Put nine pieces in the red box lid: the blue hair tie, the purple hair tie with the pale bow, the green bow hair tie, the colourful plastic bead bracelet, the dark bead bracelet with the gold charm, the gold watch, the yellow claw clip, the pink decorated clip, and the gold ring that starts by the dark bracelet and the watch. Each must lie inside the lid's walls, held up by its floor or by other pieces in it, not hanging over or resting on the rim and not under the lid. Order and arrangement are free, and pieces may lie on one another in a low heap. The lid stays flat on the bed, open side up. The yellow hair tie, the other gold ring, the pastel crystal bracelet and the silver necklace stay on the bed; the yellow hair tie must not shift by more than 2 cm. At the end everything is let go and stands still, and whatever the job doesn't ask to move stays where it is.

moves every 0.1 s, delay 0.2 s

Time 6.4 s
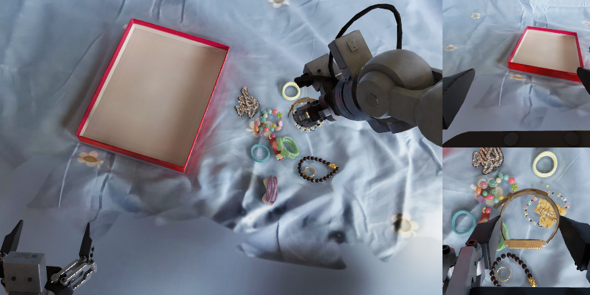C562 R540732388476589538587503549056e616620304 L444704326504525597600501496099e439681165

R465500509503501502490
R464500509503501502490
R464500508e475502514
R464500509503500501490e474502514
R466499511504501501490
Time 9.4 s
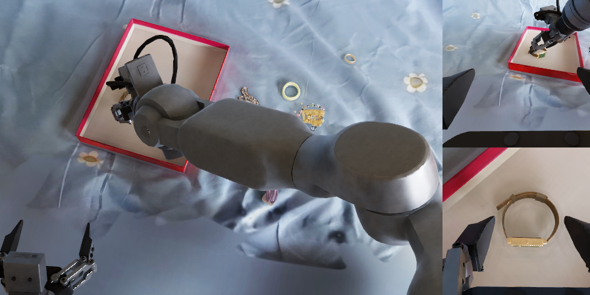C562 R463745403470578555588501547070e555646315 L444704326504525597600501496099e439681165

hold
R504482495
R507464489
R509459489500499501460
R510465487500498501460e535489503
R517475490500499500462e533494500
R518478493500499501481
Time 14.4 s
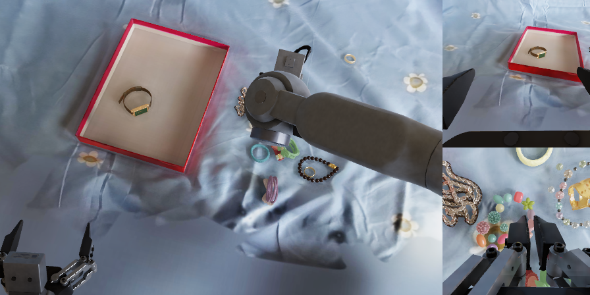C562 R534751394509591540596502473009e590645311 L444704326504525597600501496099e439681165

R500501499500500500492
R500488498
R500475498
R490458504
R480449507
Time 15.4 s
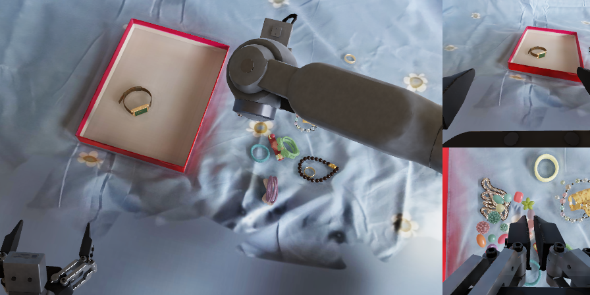C562 R526732394509591540597502474009e590638314 L444704326504525597600501496099e439681165

R500497502
R500497502
R500497502
R500498502
hold
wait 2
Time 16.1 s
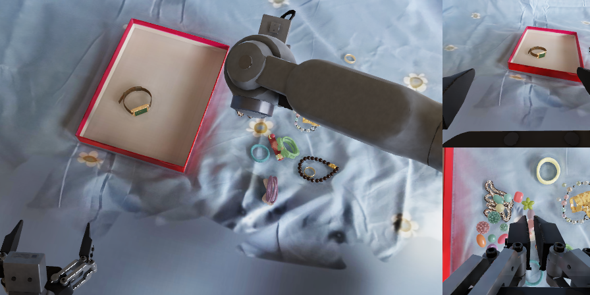C562 R526732395509591540596502473009e589637314 L444704326504525597600501496099e439681165

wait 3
R486500507503495500492
R473501514506490500492
R467503514507488500492
R470504515507489499492
R470504515506489499492
R470505515506489499492
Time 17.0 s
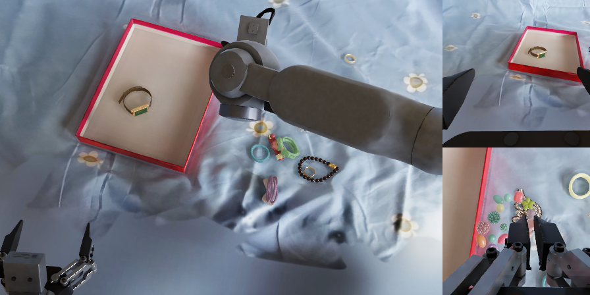C562 R515731401502587549599505487009e584638316 L444704326504525597600501496099e439681165

R472504516507489499492
R471505515507489499492
R471506514507489499492
R471508515507489499492
R472511516507489499492
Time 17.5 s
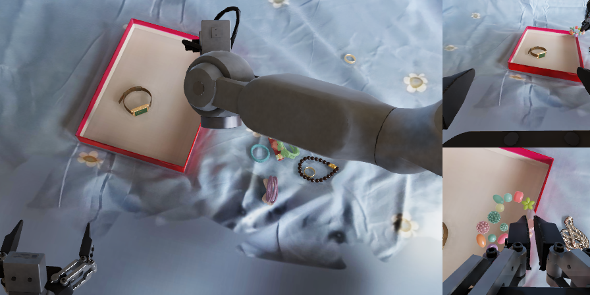C562 R496732409490579560599505511009e573639317 L444704326504525597600501496099e439681165

R474512515507489499492
R482522512506491499492
R487531510505493499492
R494528505503496499492
R499520503
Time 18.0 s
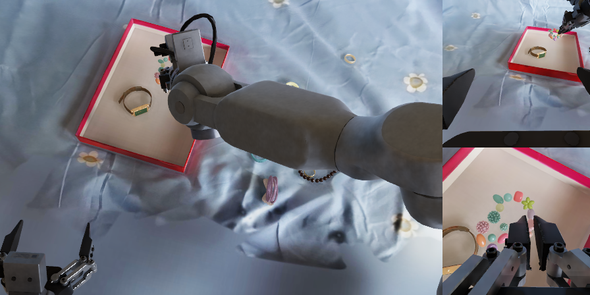C562 R482740416478572566596502530009e563643316 L444704326504525597600501496099e439681165

R501515504
R501510501500500499514
R502505500500500499512e500507497
R501501500500500500510e502505498
R501503499
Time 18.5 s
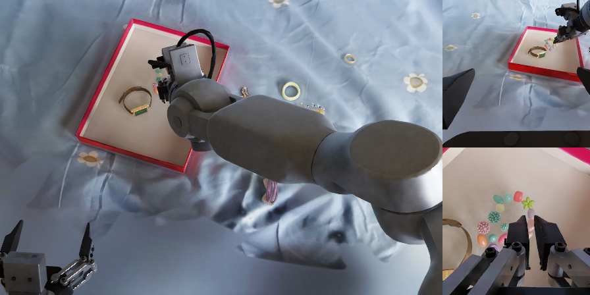C562 R481746417478572566595501531014e557648315 L444704326504525597600501496099e439681165

R502502499
R501502499
hold
R502484492
R505466486
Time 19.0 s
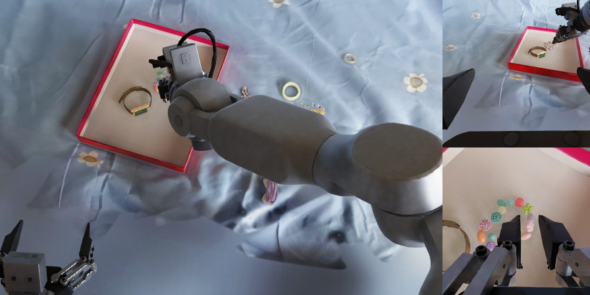C562 R482746417478572566595502530020e561647315 L444704326504525597600501496099e439681165

R507459486500499501532
R508464485500498501532
R514474487500498501523
R516478489500499501507
R508488493
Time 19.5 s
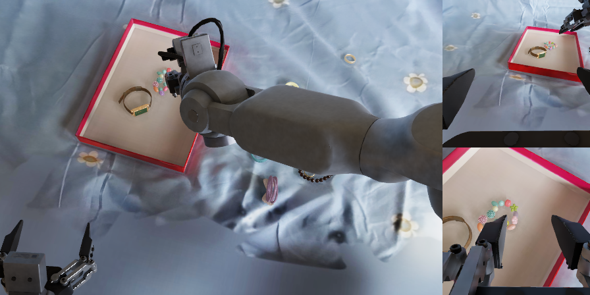C562 R489731411478572566595501530051e573641317 L444704326504525597600501496099e439681165

R499494497
R496498498
R498498500
R498498500
R498498500
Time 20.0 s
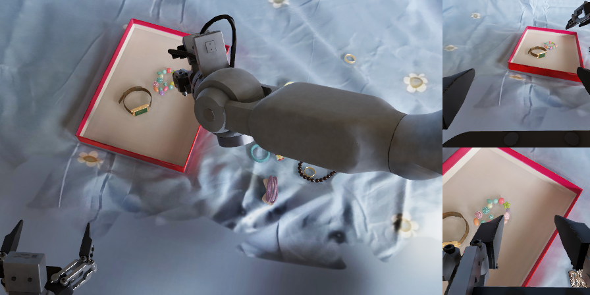C562 R492729410478572566595501530052e580638317 L444704326504525597600501496099e439681165

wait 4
R515501498498503500500e508498499
R551504489492510499500e530492495
R593506477486517498500e554485487
R613503460483521498500e569480478
R606498445482520499500e569478471
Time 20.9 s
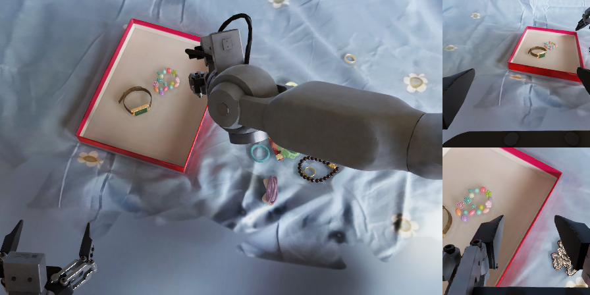C562 R512730405488579560599503516052e590635314 L444704326504525597600501496099e439681165

R581495442484515499500e557481470
R548494459489508500500e536488479
R516496482496502501500e515495490
R502498497
hold
